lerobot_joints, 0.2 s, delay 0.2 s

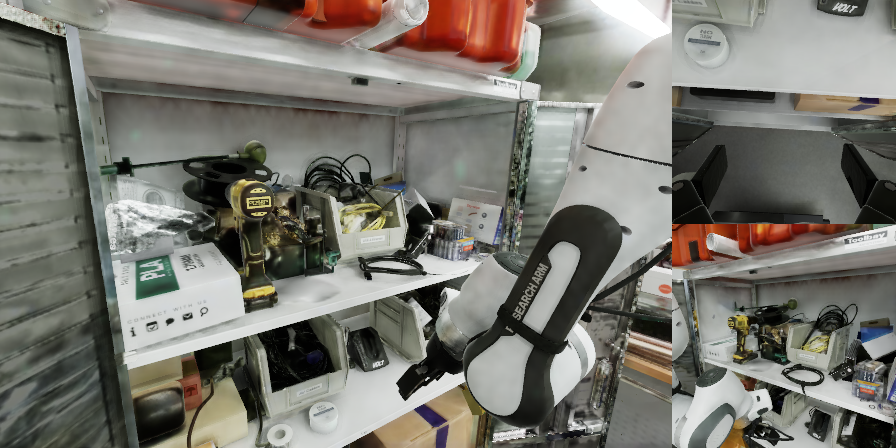R joints 8 23 -5 -142 -3 194 -1, 580 42 -173, 48 4 -88, 12 -99 2, 89. Camera 162 448 275, 86 -45 -22, -46 -89 1
{"j1.pos": 8.2, "j2.pos": 22.7, "j3.pos": -4.8, "j4.pos": -142.4, "j5.pos": -2.6, "j6.pos": 194.5, "j7.pos": -1.3, "grip.pos": 100}

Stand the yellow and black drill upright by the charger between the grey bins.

{"j1.pos": 21.5, "j2.pos": 1.4, "j3.pos": -13.7, "j4.pos": -149.7, "j5.pos": -7.8, "j6.pos": 178.9, "j7.pos": 3.6, "grip.pos": 100}
